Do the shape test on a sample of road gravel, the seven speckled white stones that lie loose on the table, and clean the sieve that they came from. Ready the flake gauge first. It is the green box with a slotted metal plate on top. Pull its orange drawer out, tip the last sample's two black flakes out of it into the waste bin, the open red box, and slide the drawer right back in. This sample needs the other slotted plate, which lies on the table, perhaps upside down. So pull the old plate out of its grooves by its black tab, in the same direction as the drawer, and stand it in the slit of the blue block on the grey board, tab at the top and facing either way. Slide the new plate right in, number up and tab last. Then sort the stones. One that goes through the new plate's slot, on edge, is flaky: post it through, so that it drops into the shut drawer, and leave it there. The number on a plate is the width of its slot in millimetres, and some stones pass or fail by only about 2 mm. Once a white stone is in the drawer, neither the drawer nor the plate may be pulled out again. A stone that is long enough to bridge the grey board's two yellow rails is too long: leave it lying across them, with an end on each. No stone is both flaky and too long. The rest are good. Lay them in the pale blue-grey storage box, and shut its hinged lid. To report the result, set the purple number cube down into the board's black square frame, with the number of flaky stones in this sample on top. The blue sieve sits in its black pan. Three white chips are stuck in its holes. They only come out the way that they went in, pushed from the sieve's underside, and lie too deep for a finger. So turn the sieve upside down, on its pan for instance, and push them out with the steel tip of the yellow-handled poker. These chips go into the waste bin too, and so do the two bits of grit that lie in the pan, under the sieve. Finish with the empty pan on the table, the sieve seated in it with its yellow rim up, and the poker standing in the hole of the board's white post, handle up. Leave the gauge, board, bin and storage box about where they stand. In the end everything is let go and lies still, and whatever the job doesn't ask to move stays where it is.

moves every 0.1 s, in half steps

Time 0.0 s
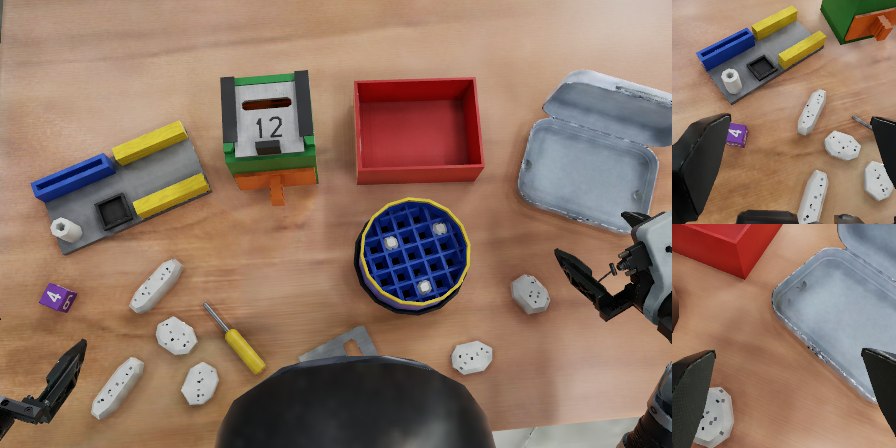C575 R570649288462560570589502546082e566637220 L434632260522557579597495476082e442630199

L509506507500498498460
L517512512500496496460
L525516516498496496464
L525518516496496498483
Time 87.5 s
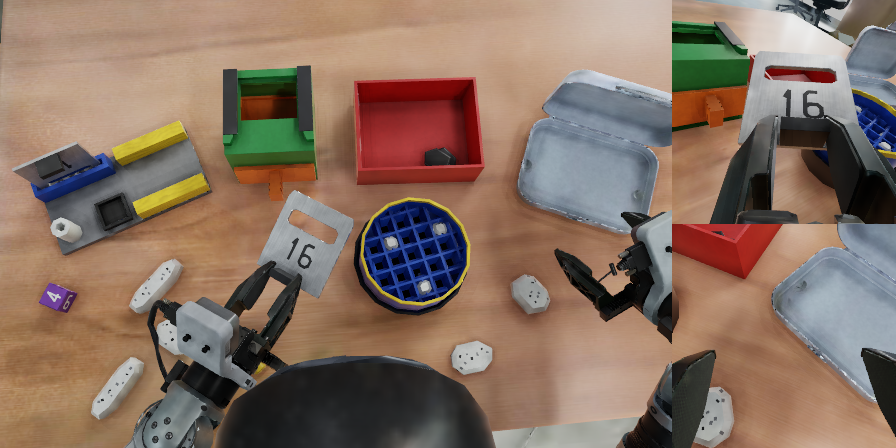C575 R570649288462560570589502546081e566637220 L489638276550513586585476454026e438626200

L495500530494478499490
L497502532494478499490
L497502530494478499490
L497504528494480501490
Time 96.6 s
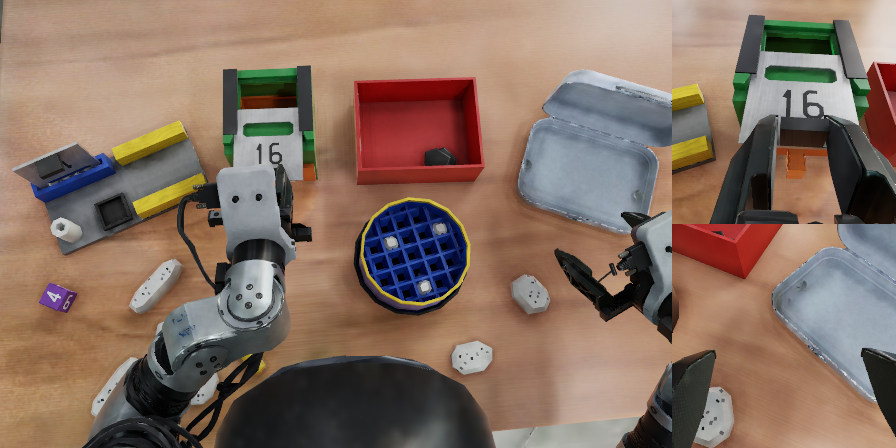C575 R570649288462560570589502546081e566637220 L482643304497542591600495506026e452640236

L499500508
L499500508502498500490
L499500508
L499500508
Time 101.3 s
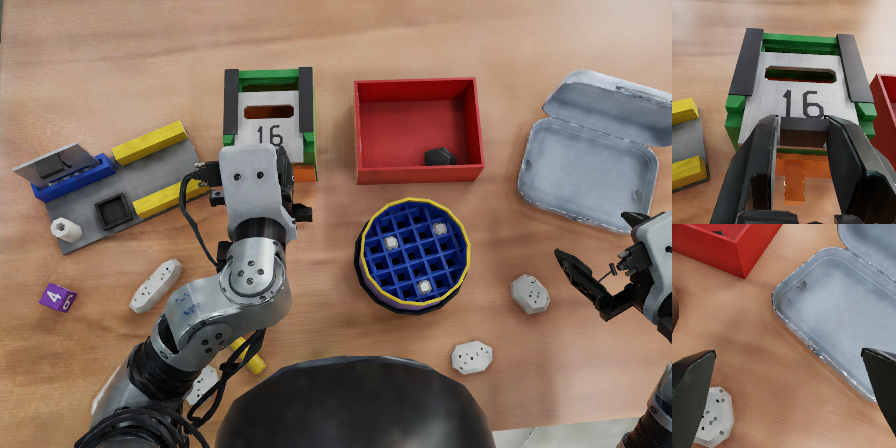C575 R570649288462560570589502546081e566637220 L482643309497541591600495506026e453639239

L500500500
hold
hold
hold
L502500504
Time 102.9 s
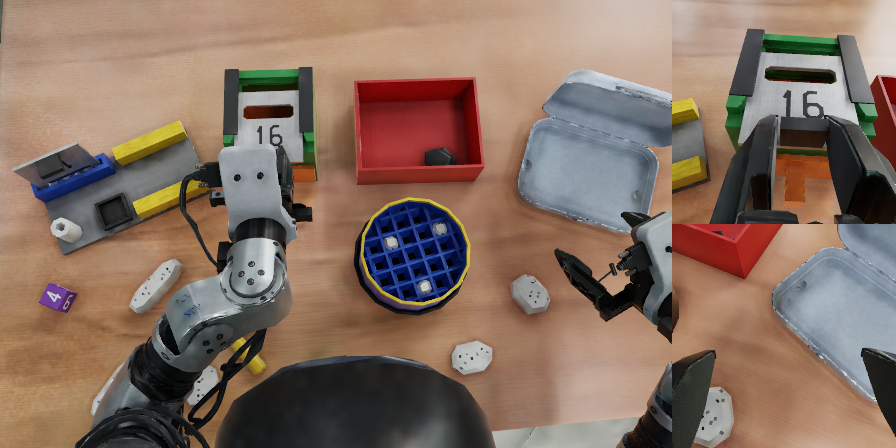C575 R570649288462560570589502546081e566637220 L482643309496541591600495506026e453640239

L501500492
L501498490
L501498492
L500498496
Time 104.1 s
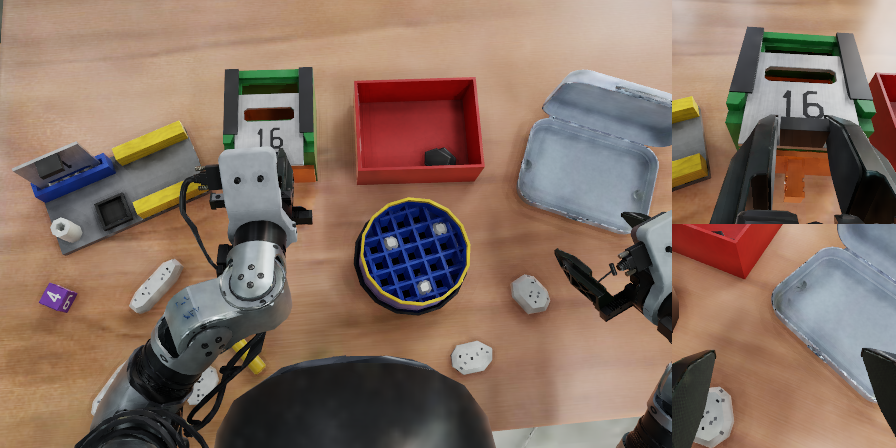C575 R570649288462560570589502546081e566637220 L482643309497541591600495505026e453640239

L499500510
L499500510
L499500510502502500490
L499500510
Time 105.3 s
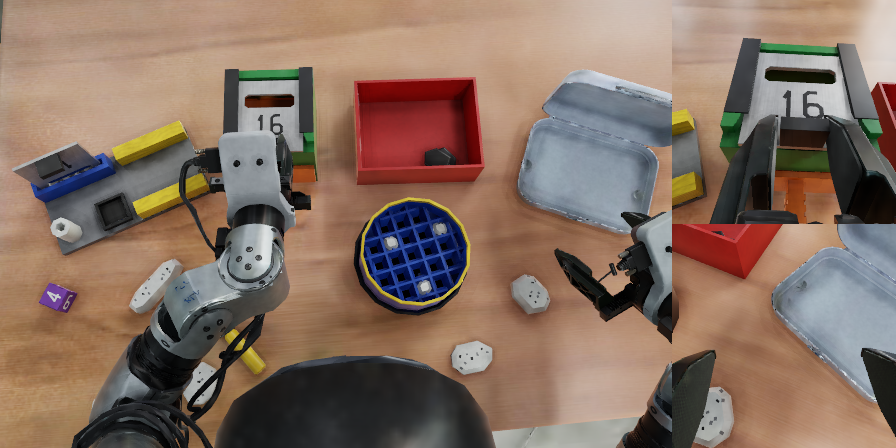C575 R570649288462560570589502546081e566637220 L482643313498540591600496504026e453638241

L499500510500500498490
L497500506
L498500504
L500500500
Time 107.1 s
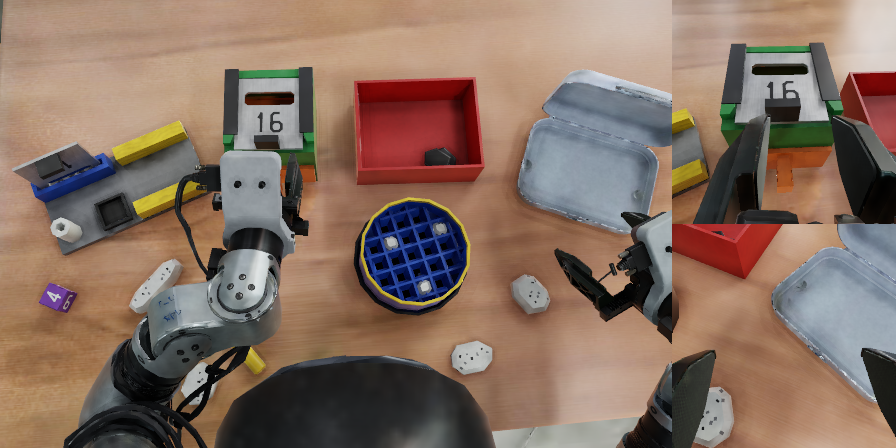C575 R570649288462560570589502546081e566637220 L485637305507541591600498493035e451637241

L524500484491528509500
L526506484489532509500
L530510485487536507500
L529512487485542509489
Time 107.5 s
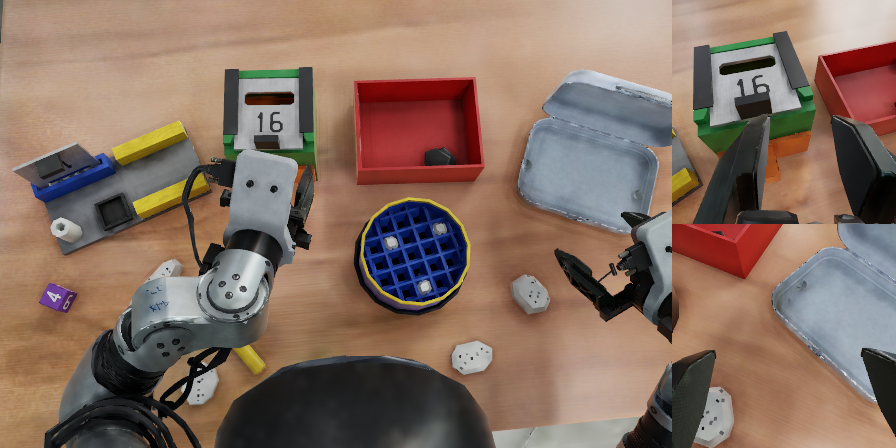C575 R570649288462560570589502546081e566637220 L490637302523547586596502473033e447634243

L529514487483544508489
L529516489483544508494
L529518489481542506500
L531518489483540506500
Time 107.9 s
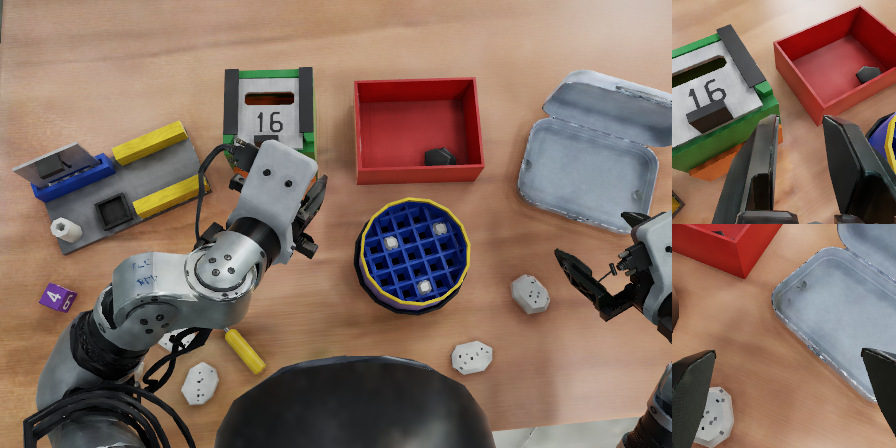C575 R570649288462560570589502546081e566637220 L496638301542554573586502449025e445629247

L531520489483538508500
L521518492487528509500
L516516496489524509500
L518516496489522509500
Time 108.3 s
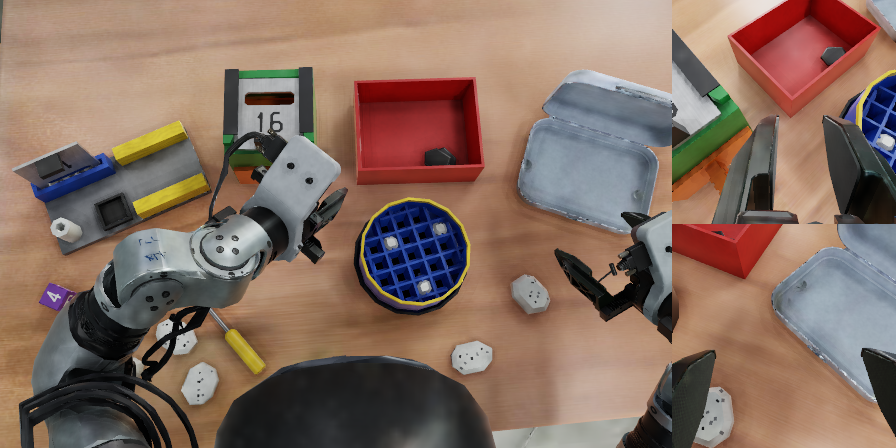C575 R570649288462560570589502546081e566637220 L502640299553560560575500434025e445626251

L524514496489524509500
L516514498491516507500
L514512497491514507500
L516510498491514507500
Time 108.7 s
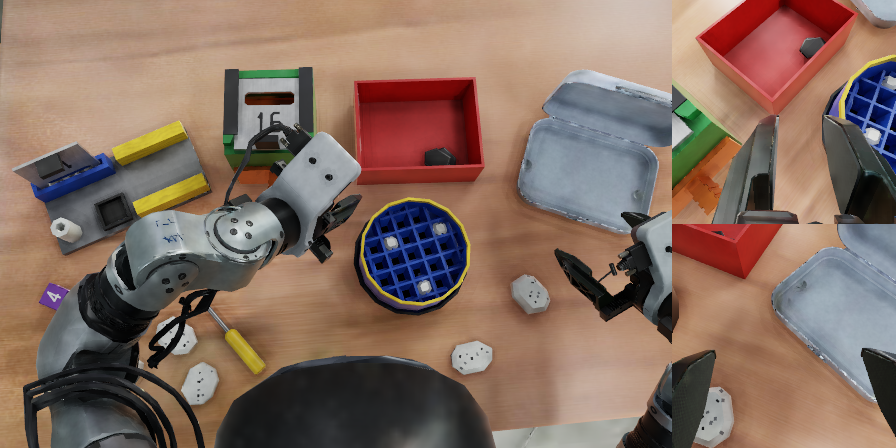C575 R570649288462560570589502546081e566637220 L506642298557565550566500425025e447623254

L522508498493514507500
L518510498493512507500
L516510500493512507500e506478517
L510508501493510505500e503476514
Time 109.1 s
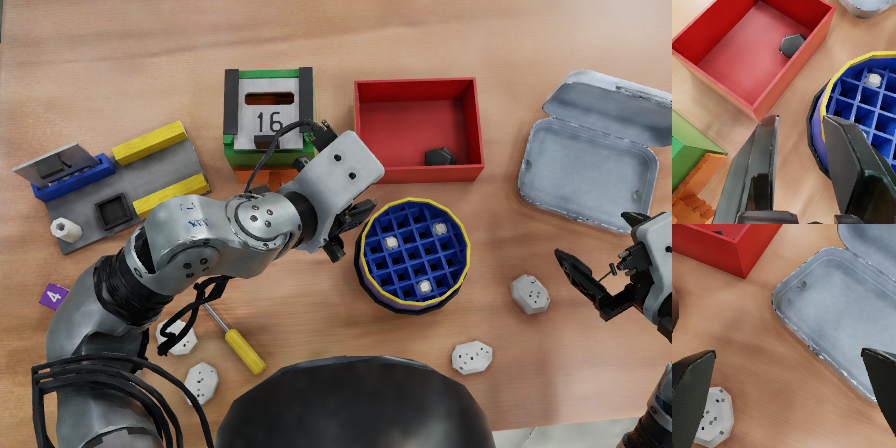C575 R570649288462560570589502546081e566637220 L510643297559568543559499420025e450621258

L510506501496506504500
L512504501496504504500
L512502503498504504500
L510502505496504504500
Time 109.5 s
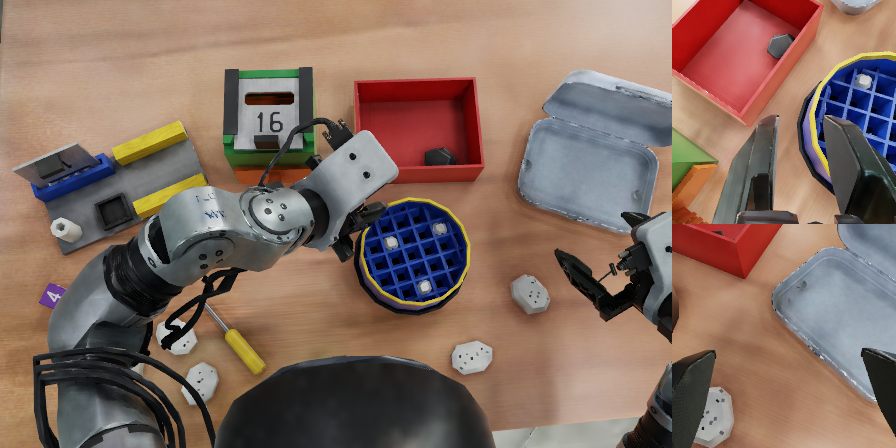C575 R570649288462560570589502546081e566637220 L513644296560570539556498417025e451619259

L506504505496504504500
L506500505498504504500
L506502505
L506500505500504504500
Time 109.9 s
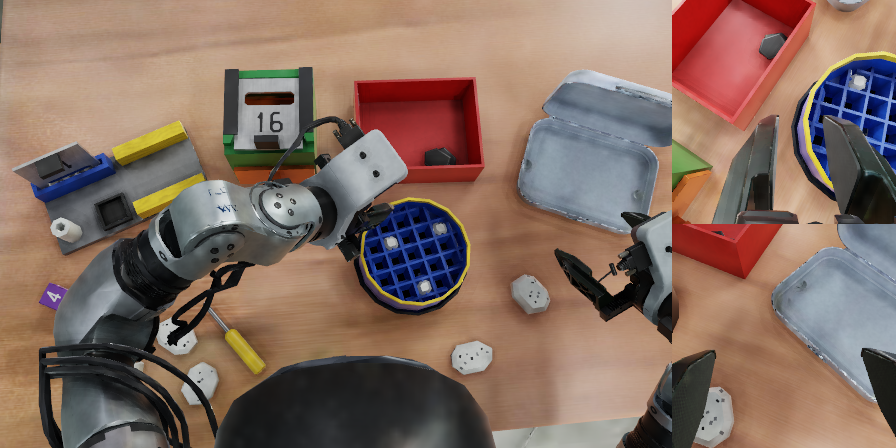C575 R570649288462560570589502546081e566637220 L514645296560571536553497416025e452618261

L504500504e499482508
L502498504498502504500e499480508
L504500502
L508500501496502500500
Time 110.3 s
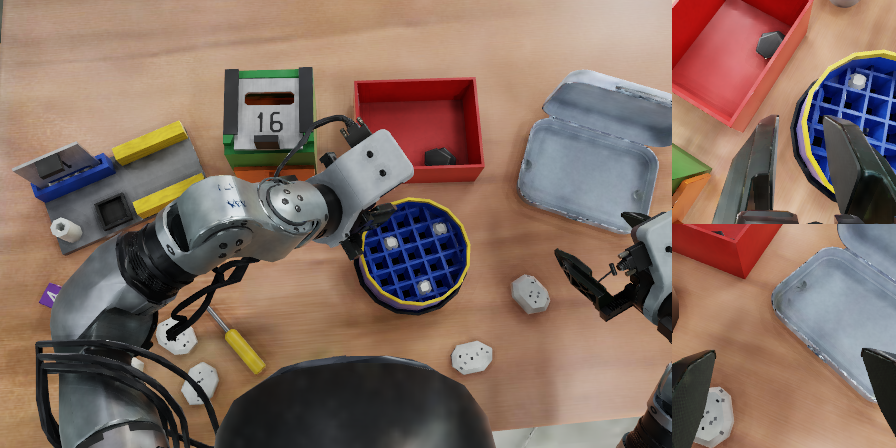C575 R570649288462560570589502546081e566637220 L515645296559573534552498415025e453617262

L508498503498504500500
L508496505
L505496509500502502500
L505496507
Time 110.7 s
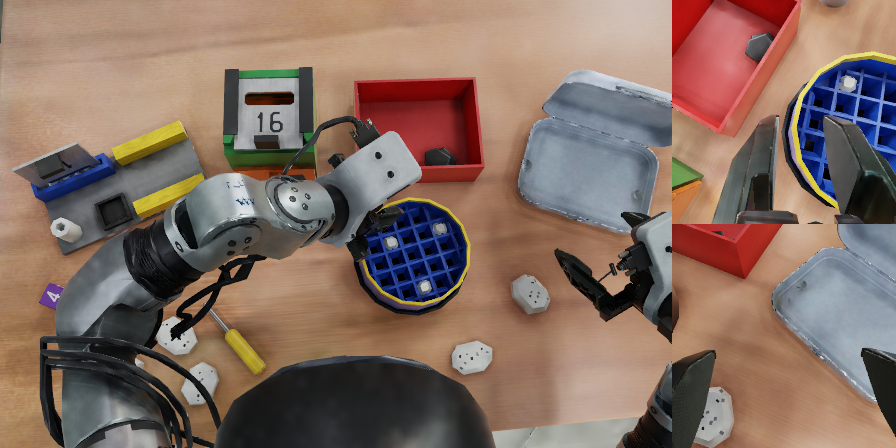C575 R570649288462560570589502546081e566637220 L517645295561573531549496413025e454616262

L505496507500502502500
L502498504
L499496508
L497496508
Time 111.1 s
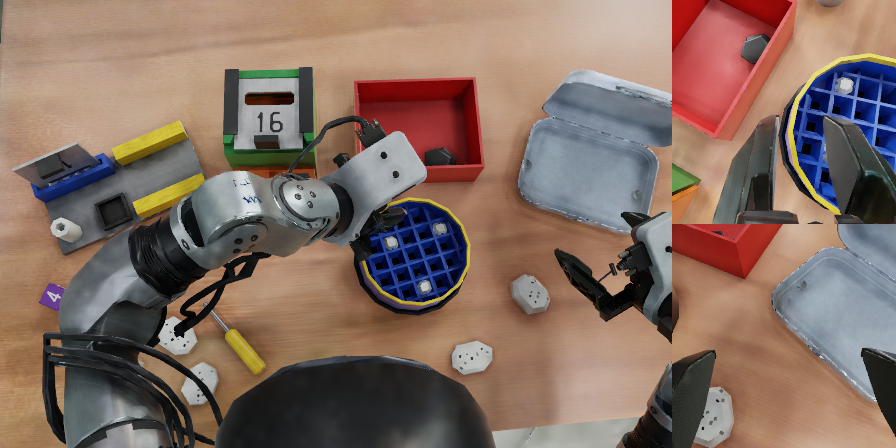C575 R570649288462560570589502546081e566637220 L518646295561574530548496412025e455616263

L495496508
L497494508
L497494508
L497496508
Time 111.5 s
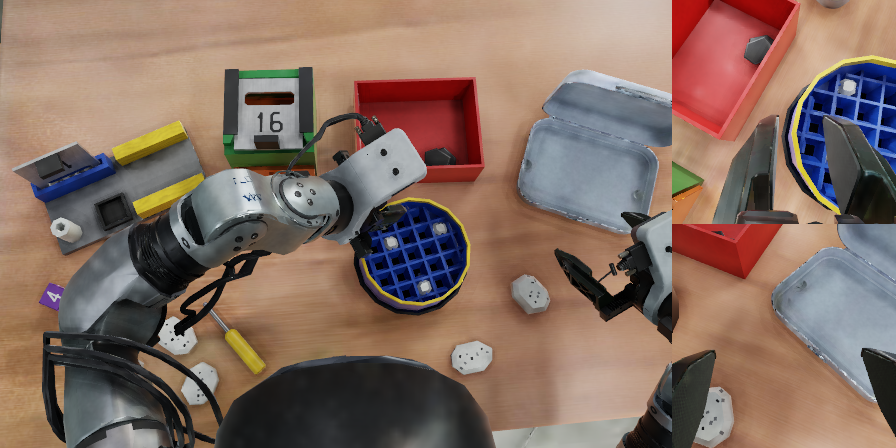C575 R570649288462560570589502546081e566637220 L518645296560574530548496412025e455615263

L498498504
hold
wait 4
L502510500
L504520502498500502500
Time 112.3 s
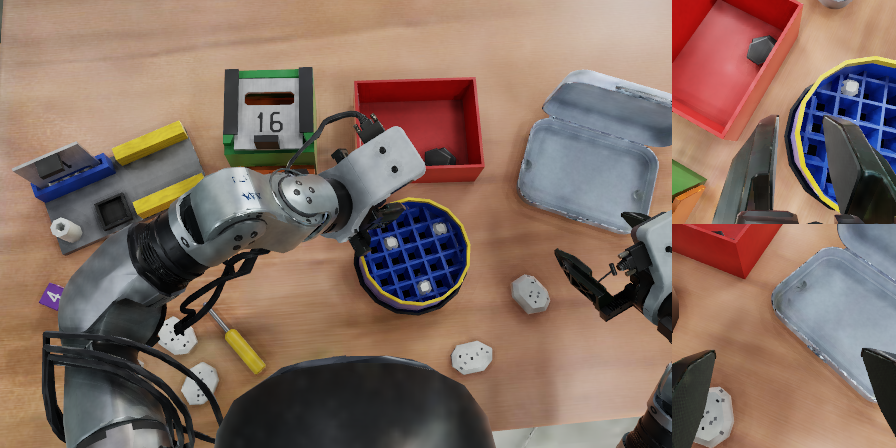C575 R570649288462560570589502546081e566637220 L518646296560574531549497413025e455615263

L506530505
L508534501
L508532503
L508528501
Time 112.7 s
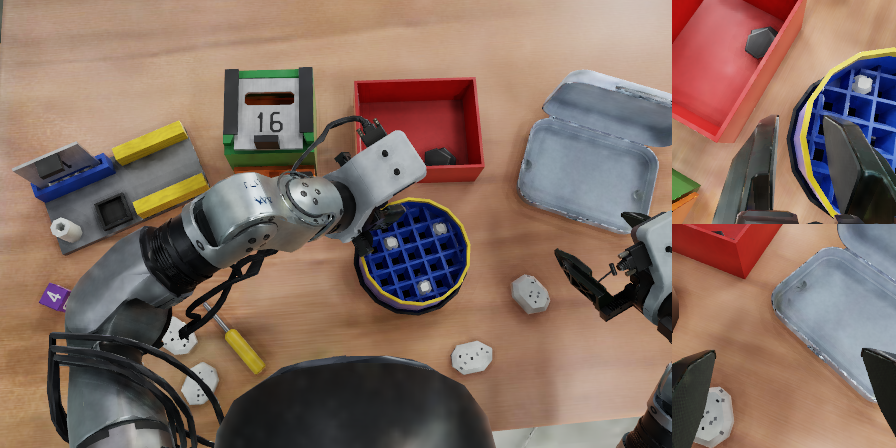C575 R570649288462560570589502546081e566637220 L518650297559575530549496413025e456617263

L508524501
L508522501
L506514499500500500476
L504510498500500500476
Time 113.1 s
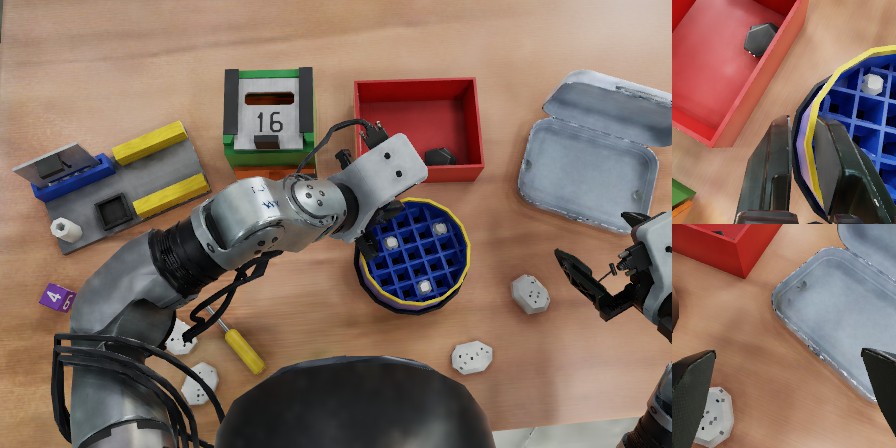C575 R570649288462560570589502546081e566637220 L519653297559575530549496413009e456618263

L504506496500500500488
L502504496500500500495
L502504496500500500495
L502504496500500500495
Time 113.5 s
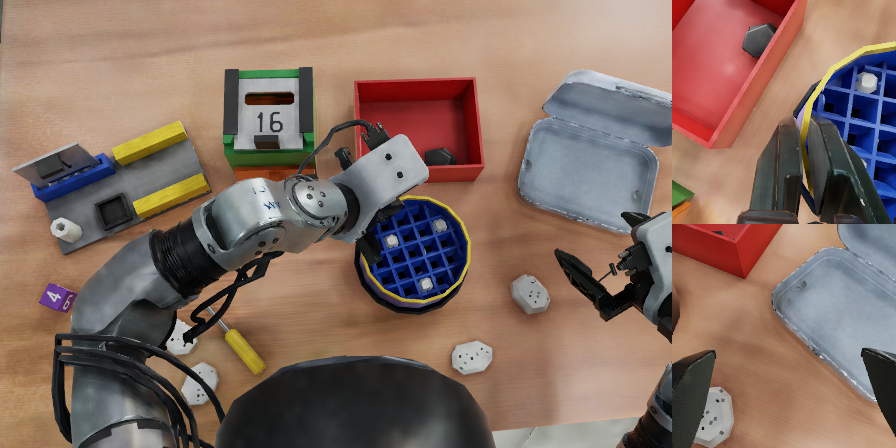C575 R570649288462560570589502546081e566637220 L519653297559574530549497413006e456618263

L502494496
L502482496
L502464496
L504448498
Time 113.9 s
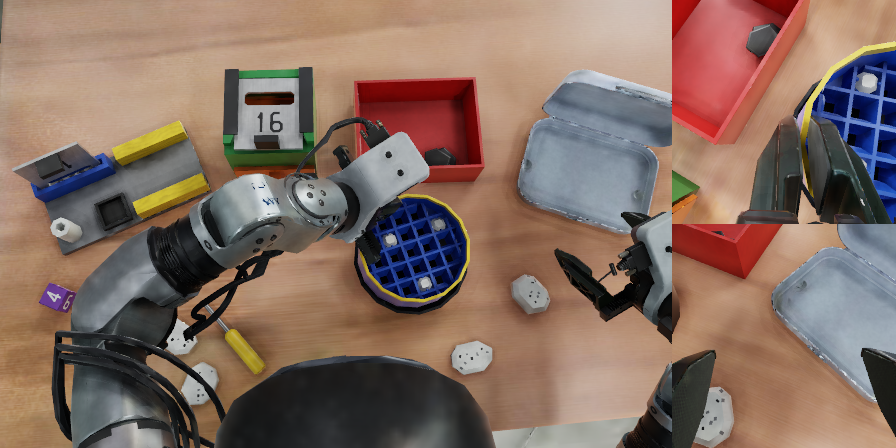C575 R570649288462560570589502546081e566637220 L519650298558575531550498413006e457617263

L506458497
L505478494
L504490496
L504492498
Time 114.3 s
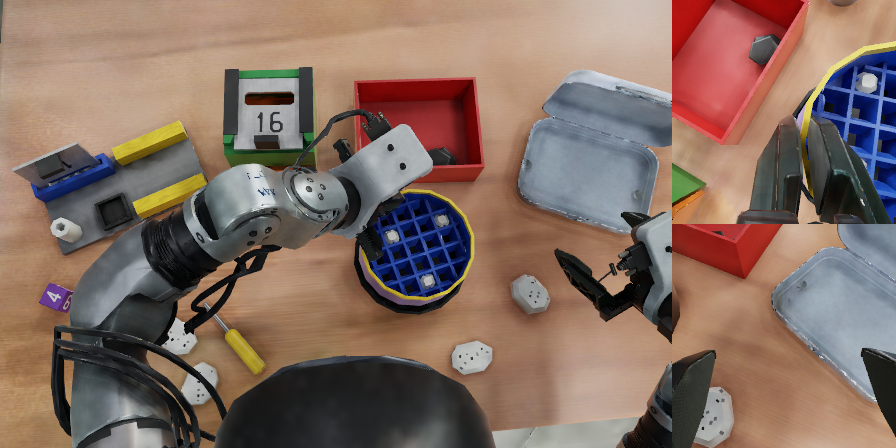C575 R570649288462560570589502546081e566637220 L519647297558575531550497413006e457616264

L504492498
L504492498
L504494498
L502496500
hold
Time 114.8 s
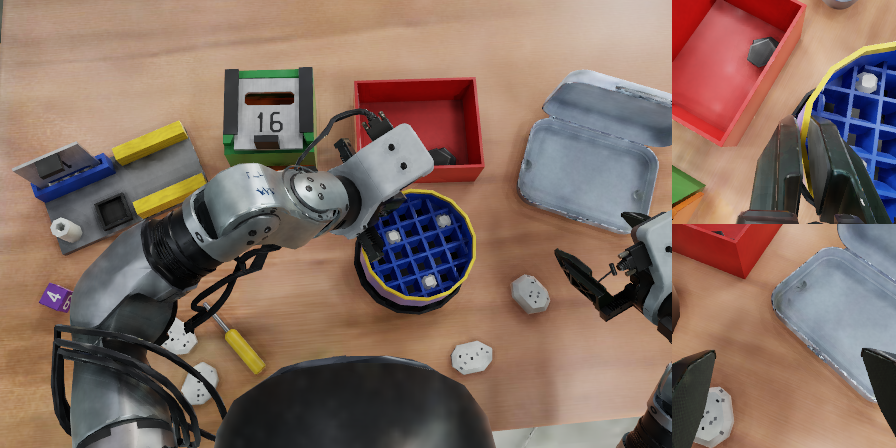C575 R570649288462560570589502546081e566637220 L519646297559575531549497413006e457615264

hold
hold
hold
R488496497504492498460 L498498500497496494495
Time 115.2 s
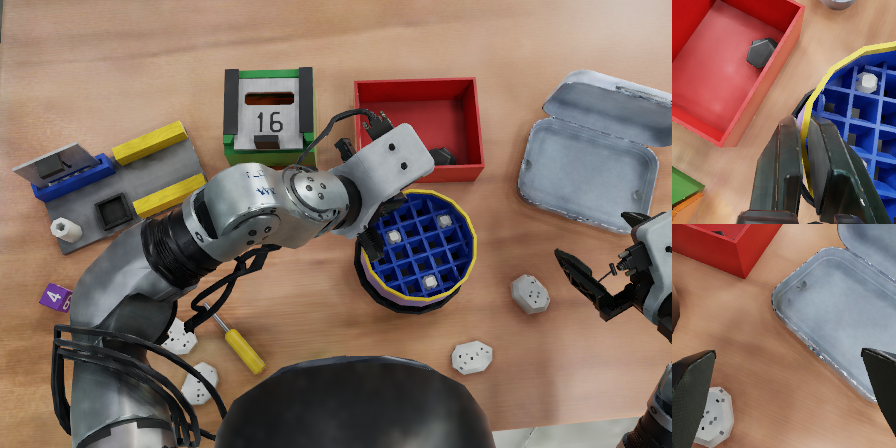C575 R570649287462560570589502546075e566637220 L519646297559575531549497413006e457616264

R479490492506484499460 L496496498493494485495
R477490492508484499460 L498496498493494485495
R474486494508482499474e514488477 L498494496494494483495
R471486491510480499486e519484474 L501494494492494481495
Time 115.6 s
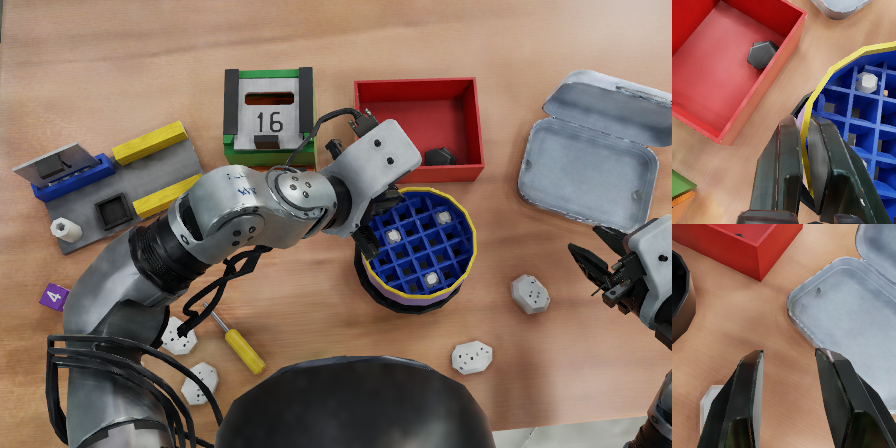C575 R567648286457558569584499554026e567636218 L518646297564571530552489416006e454617262

R465482491512476499500 L499494494490492477495
R462482494512476501500 L501492494492494477495
R467482493512476499500 L498492496492494477495
R467484489510476501500e514486481 L498492496492494477495
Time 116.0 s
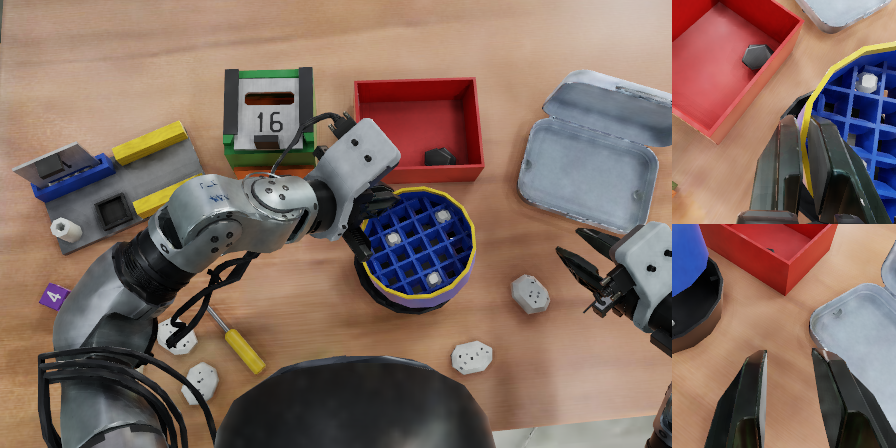C575 R562646284448555566576495564024e569635215 L517645296571564530554478419006e451620259

R465484489512476503500e516484479 L498492496490492477495
R467484491512478503500 L499492494492494479495
R467482493511478507500 L497492494492494477495
R471484491511476507500 L497492494490492475495
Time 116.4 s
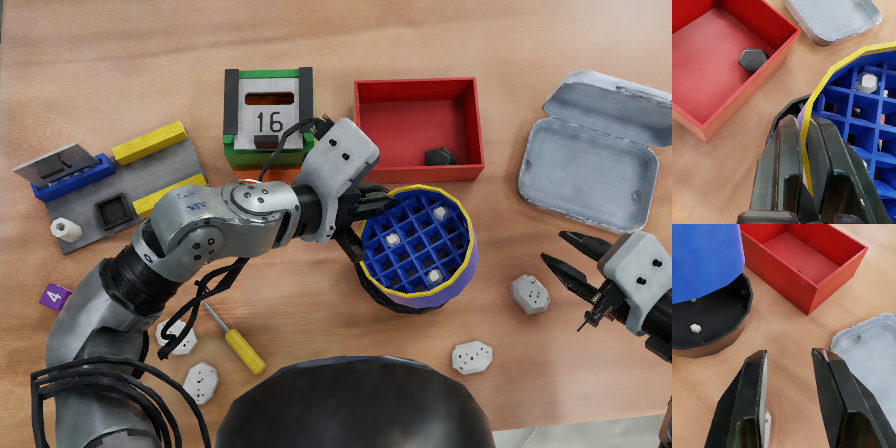C575 R556643283439550562568492573024e570633213 L516645296577557530555467423006e449623256

R469484489511474511500e515486493 L497492494491492473495
R475488492509480509500e517482490 L498490496492494479495
R473486489507480513500 L496490496492494479495
R471482491508480517500 L495492493490494477495
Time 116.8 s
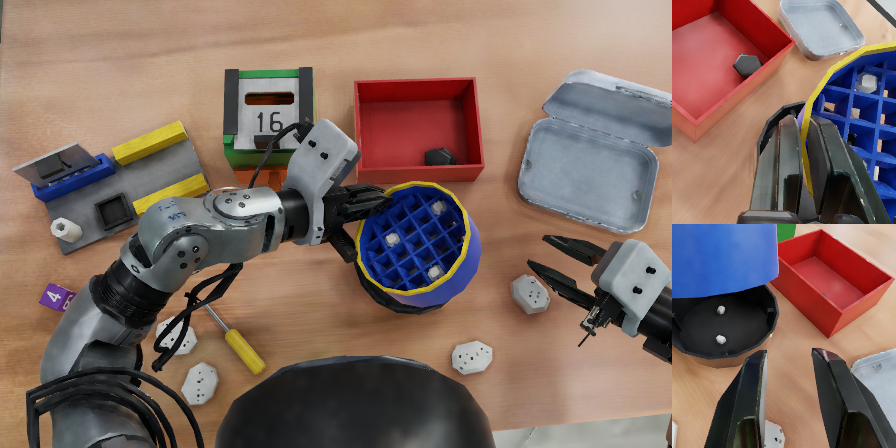C575 R552641281429543555558491581024e572631212 L515644296582548532554456428006e447626252

R471482489508476517500 L491496493489492473495
R481488492505484513500e514488499 L496494496494496481495
R479488492502484516500e516484498 L496492496492496479495
R475484490502482522500 L495494493490496475495
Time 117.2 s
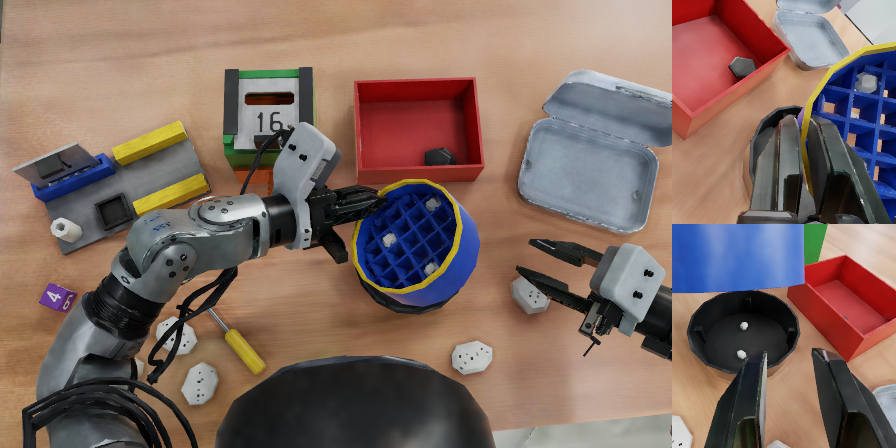C575 R548639279420536548549493587024e574630212 L514643295586540533550447432006e445628248

R473480491505482527500 L491496493487494473495
R473480489501482528500 L488494495487492473495
R473480487499482532500e507494507 L486492495485492470495
R477482490497486530500e514488503 L486496495487494473495
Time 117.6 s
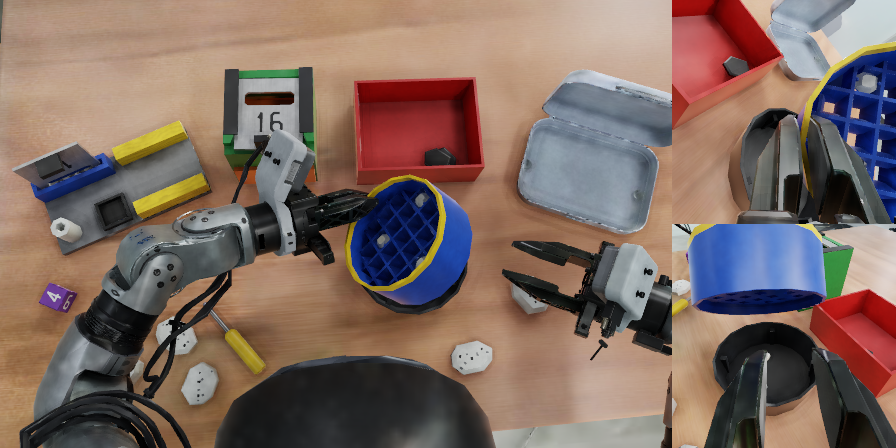C575 R543636277410522538539499592024e574630214 L512642295590528534544434439006e444631244

R477482490495488532500 L486496497487494473495e504520476
R475480492493492535500 L486496497487494471495e504520474
R478482494493494531500 L488498495486496475495
R477482492489494531500 L484500494486496477495
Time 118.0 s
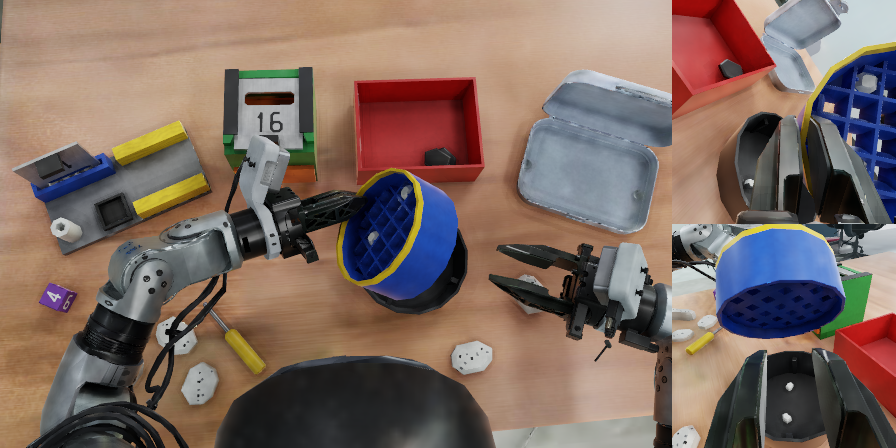C575 R539633276406507533534509594024e574630215 L509642295591518536536424446006e444633240

R474482494487496533500e502496496 L485498493485494470495
R478484494487498531500e505494494 L489498491486496475495
R478482494487500531500 L489498493488496475495
R476480496487502531500 L489496493488496475495
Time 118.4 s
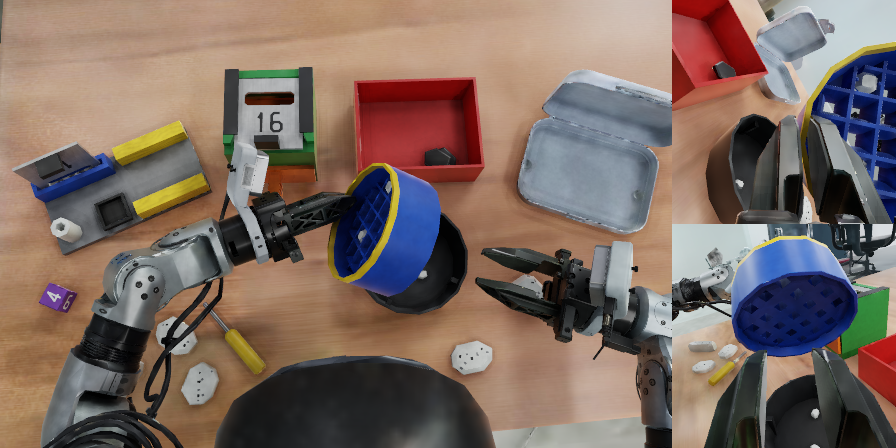C575 R534631275405494531530522593024e574630214 L506642295592507539527416453006e444635237

R474482496485502529500 L489500491486494475495
R472482495485502527500 L489498491486494475495
R470482495483502527500 L489498491488496475495
R468480495481504528500 L489498493488496475495
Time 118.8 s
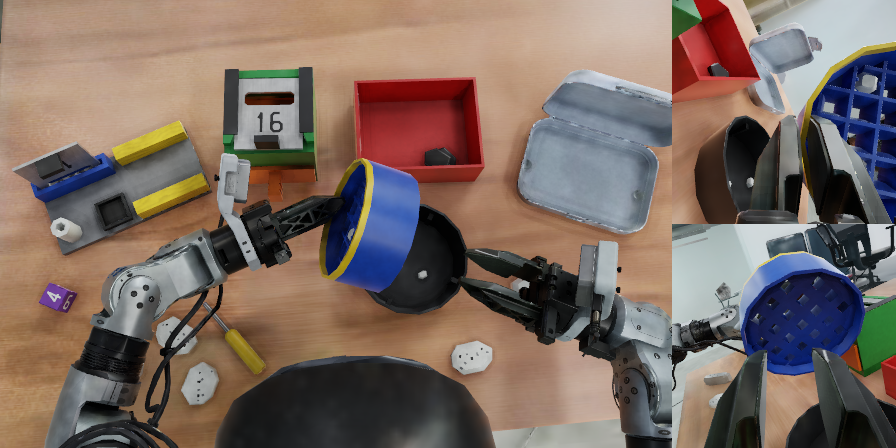C575 R530629274408483534527535590024e571632212 L503642295590498543517410459006e445636234

R468480495481504526500 L489498491488496475495e514518479
R468482495481504526500 L489500491488494475495e516518477
R466482495482504524500 L489500489490496477495
R474484496484502519500 L491506489491498485496
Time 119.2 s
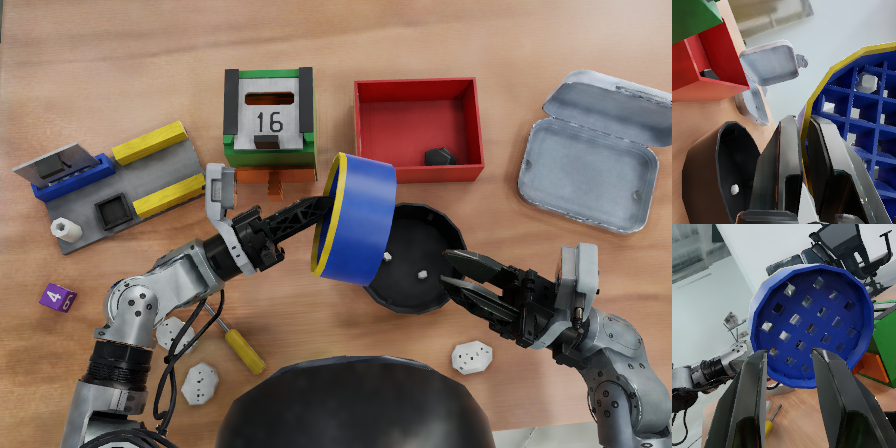C575 R524626274412475540524548585024e568633210 L500641295587489548508407464006e447639231

R473484493484502517500 L495502487491498485495
R472484495484502517500 L495500487492498483495
R466482495482502518500 L493500487492498481495
R468484495482502518500 L493500489494496481496e516514483
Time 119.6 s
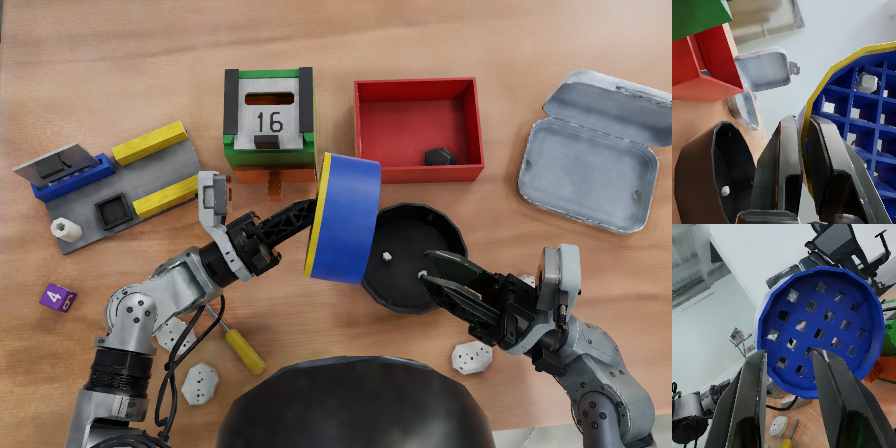C575 R520624274415472544522557579024e566634208 L499641294585483551501405467006e448639230

R469484493482502516500 L493502489494496483495e518514484
R471486493485502515500 L495502487495498485495
R470486495487502513500 L495506487495500489495
R472486495487502513500 L499506488495502489495
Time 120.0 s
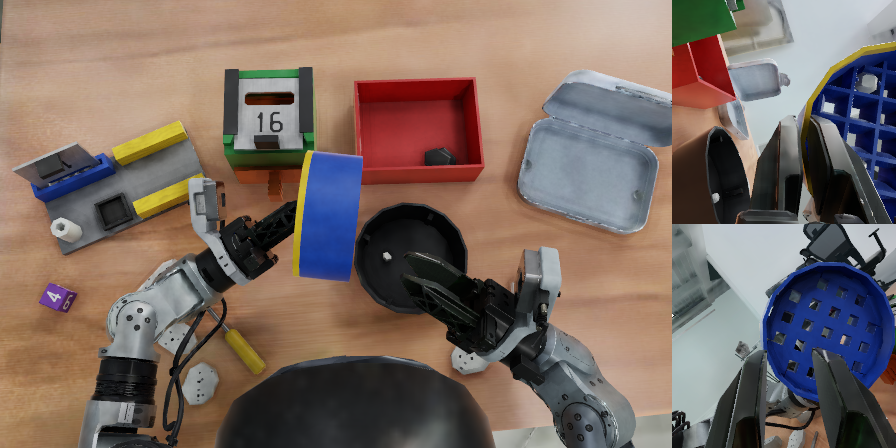C575 R515623273418471549520565573024e563635206 L497641294581478554495405469006e450641228

R474486494487500513500 L501506486495502489495
R476488494489500511500 L501506486495502491495
R482490494491500509500 L503504486495502491495
R484490494493500509500 L503502488497502492495e515508489
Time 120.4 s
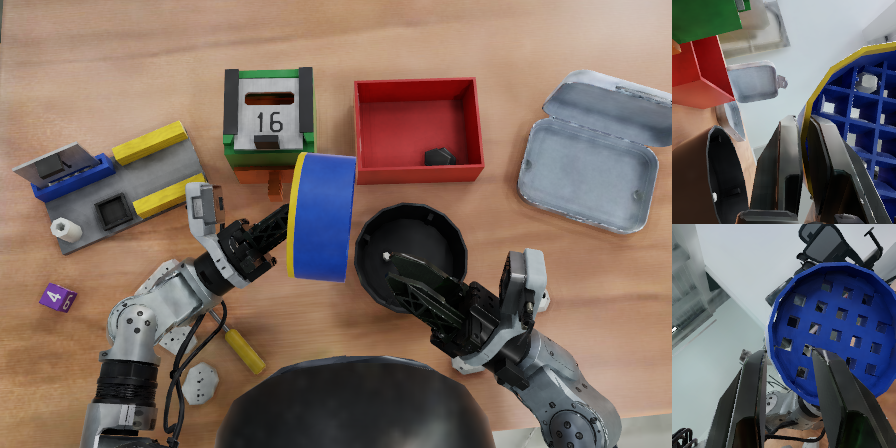C575 R512622273420470551518570569024e561635205 L496641294580475555492405470006e450641227

R484490494493500509500 L503502488497502492495e515510489
R482488496493500509500 L503506488496502496495
R484490494493500507500 L503508486494502497495
R484490494493498507500 L505506486494502495495
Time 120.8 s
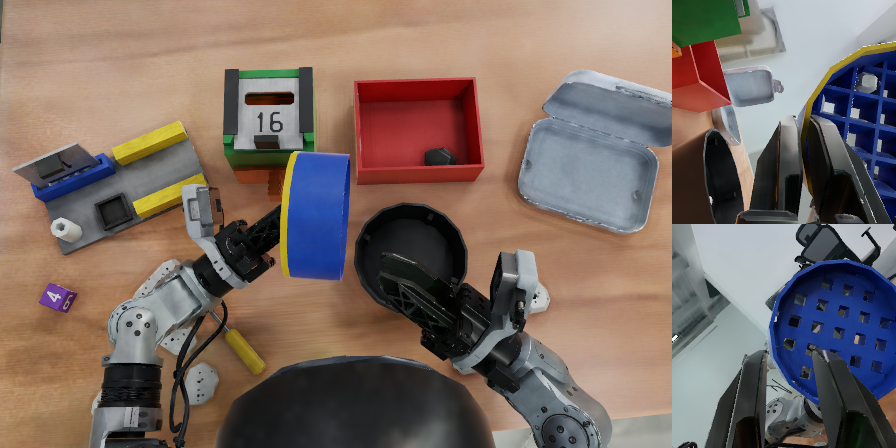C575 R510621273421470553517573566024e559636205 L495641294578474557490405470006e452642226

R486490495493498507500 L507504487497504494495
R486490495493498507500 L507500489499504494495
R486488495495500508500 L507502489499504494495
R486490495495500508500 L503504492
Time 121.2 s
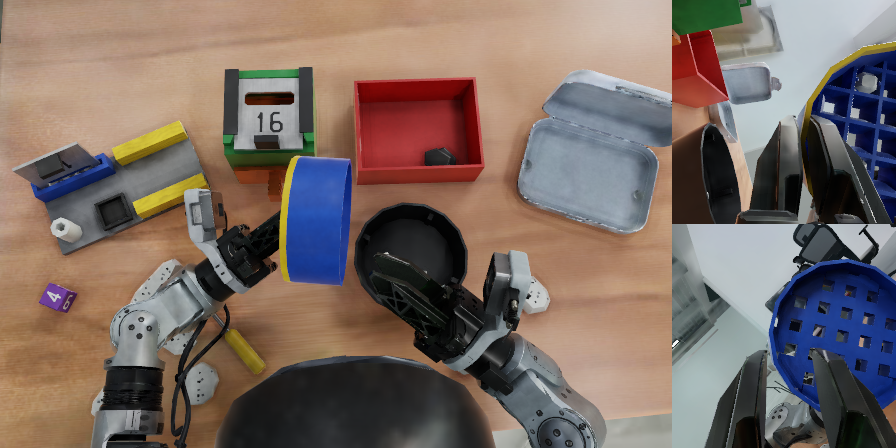C575 R509621273422471555516575564024e558636204 L495641293578473556488405471006e452643226

R488490495495500508500e500498498 L500502496498500496495
R488492495495498508500e502498498
R488488495495498508500 L498500500498498496495
R488488497495500508500 L496500500
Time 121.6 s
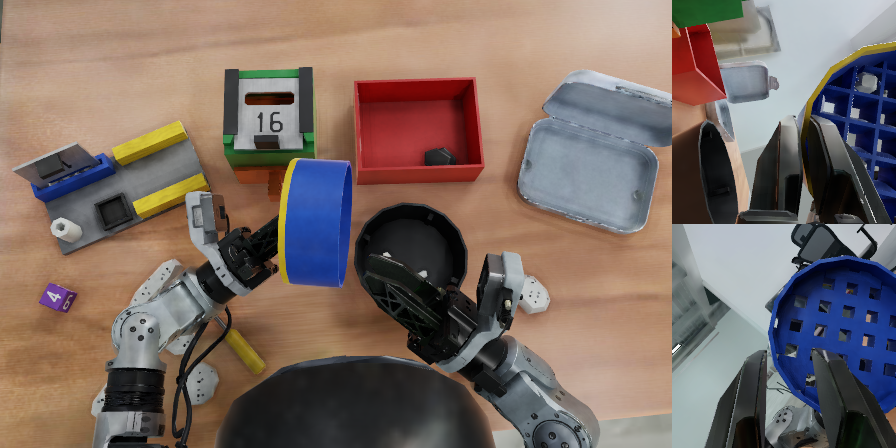C575 R507620273422471556515577562024e558636204 L495641292578472556486405472006e452643225

R488488495495500508500
R486490495495500508500 L496500500e510506497
R488490495495498508500 L496500502498498498495e512506497
R490492495497498506500 L498504500
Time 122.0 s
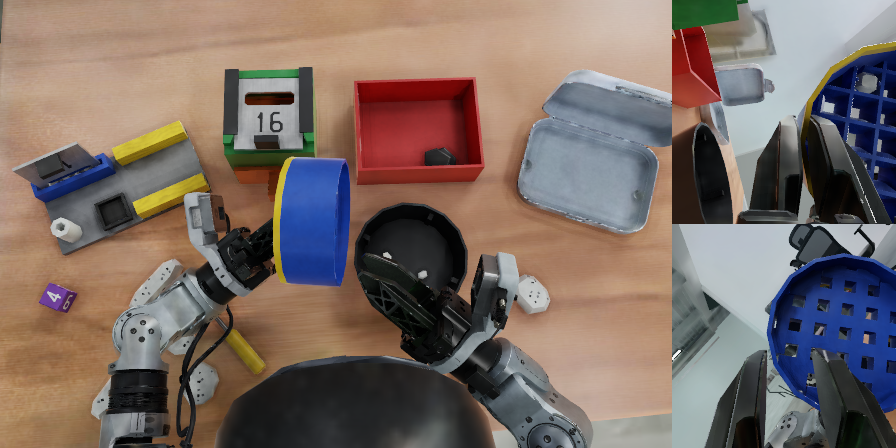C575 R506620273423471557515579560024e557636204 L495641292576470557484405472006e454643225

R492492495499498506500 L498506500
R495492493 L500506498
R496492496
R496492496
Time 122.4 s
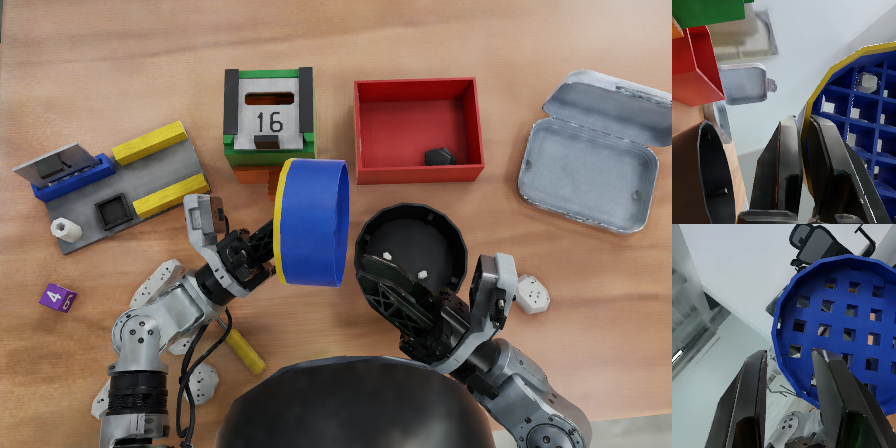C575 R506620273423471557514579559024e557636204 L495641292577471557485405472006e454643225

R496492496
R498494498
hold
hold
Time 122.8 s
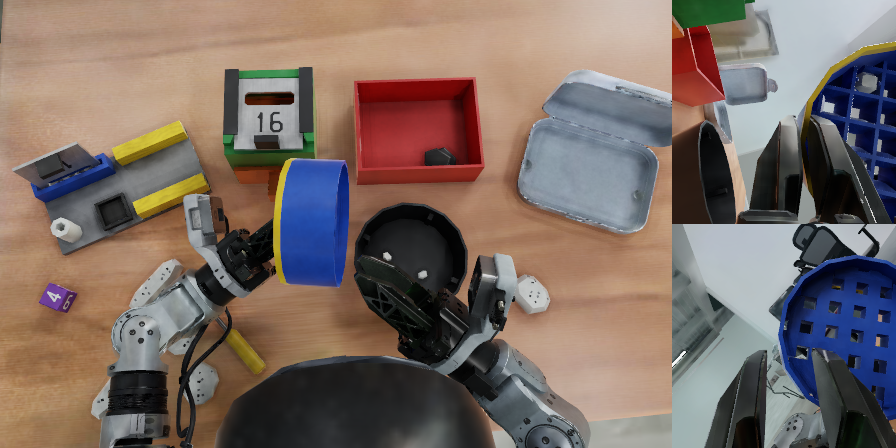C575 R506619272423470556513579560024e557636204 L495642292577471557485405473006e454643225

hold
hold
R492496503
R483490508
R477488512
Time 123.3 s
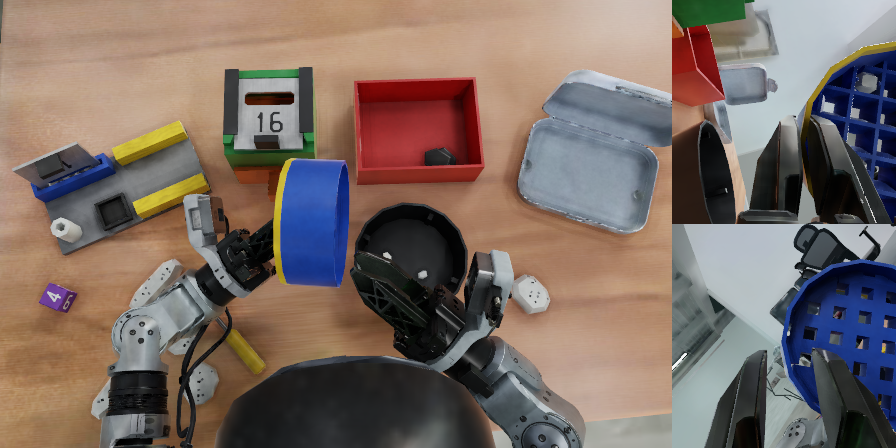C575 R504618273424469557512579560024e556637205 L495641292577471557485405472006e454643225

R477492512
R481494510500498496500
R485496509
R485498507
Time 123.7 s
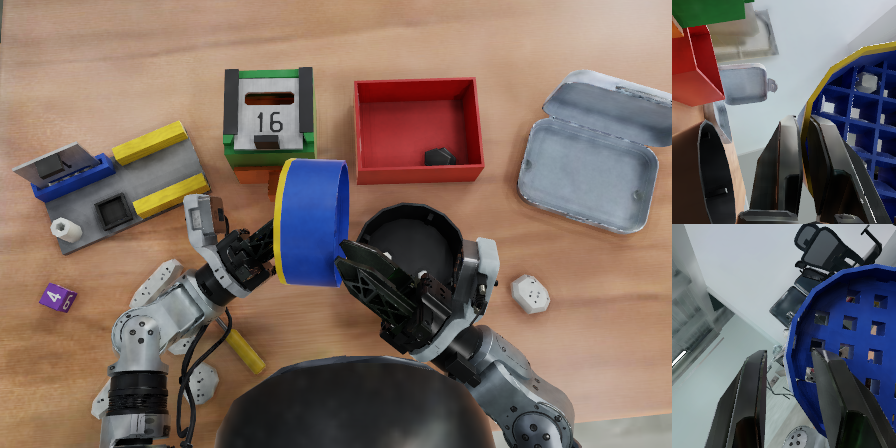C575 R501616275423470556513579560024e555639209 L495641292577471557485405472006e454643225

R485498507
R485496507
R487500509
R491504505500500498476
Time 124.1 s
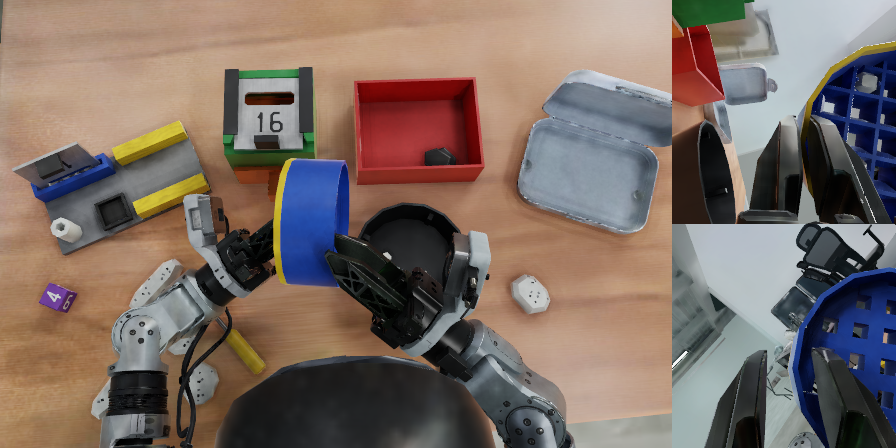C575 R499615276423469556512578561018e554640210 L495641292577471557485405472006e454643225

R496506504498500498476
R498506502498500498488
R496504502500500498495
R496502500500500500495
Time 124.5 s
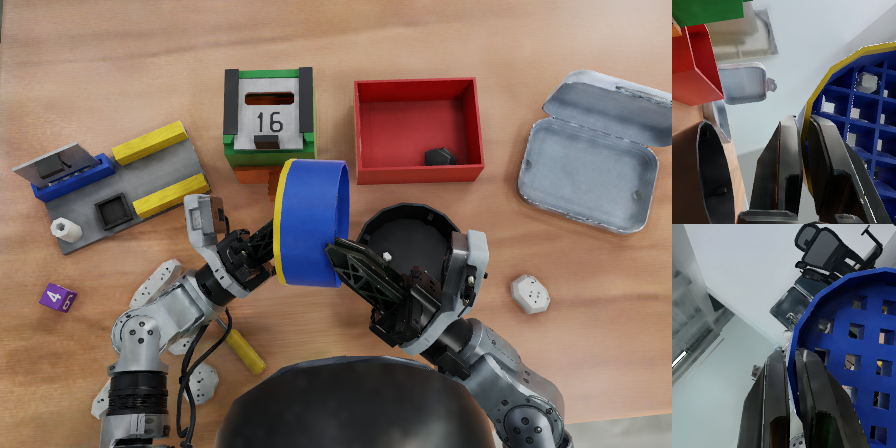C575 R499615277423469556513579560005e553640211 L495641292577471557485405472006e454643225

R496502500
R498504500
hold
hold
